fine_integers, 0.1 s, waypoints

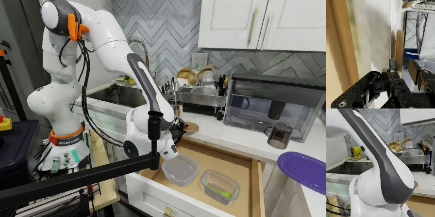R 500 -256 258, 89 38 -24, 22 10 97, 26. Camera 110 -771 664, 42 80 -42, 89 -46 0
50025,-25613,25818,11286,17155,13357,2555

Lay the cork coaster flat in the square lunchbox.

49903,-25441,26370,11204,17302,13324,24
